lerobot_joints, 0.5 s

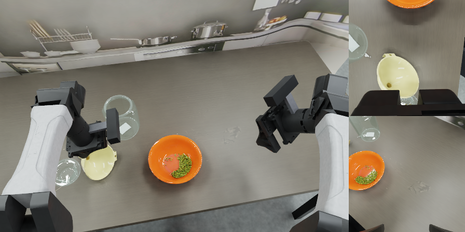R joints -29 89 88 -68 -37 -57, 318 -314 213, 55 38 -74, 58 -82 1, 74. L joints -5 114 110 -84 9 84, 377 205 149, 1 -15 -99, -100 -1 -1, 2. Camera -1 2 824, 57 -10 -82, -17 -99 0
{"right_j1.pos": -29.2, "right_j2.pos": 88.6, "right_j3.pos": 88.1, "right_j4.pos": -67.7, "right_j5.pos": -37.3, "right_j6.pos": -57.1, "right_grip.pos": 100, "left_j1.pos": -5.2, "left_j2.pos": 114.0, "left_j3.pos": 109.5, "left_j4.pos": -84.3, "left_j5.pos": 8.9, "left_j6.pos": 84.4, "left_grip.pos": 3}

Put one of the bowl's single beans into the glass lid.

{"right_j1.pos": -29.2, "right_j2.pos": 88.6, "right_j3.pos": 88.1, "right_j4.pos": -67.7, "right_j5.pos": -37.3, "right_j6.pos": -57.1, "right_grip.pos": 100, "left_j1.pos": 4.7, "left_j2.pos": 115.8, "left_j3.pos": 106.9, "left_j4.pos": -80.2, "left_j5.pos": 11.5, "left_j6.pos": 83.3, "left_grip.pos": 0}
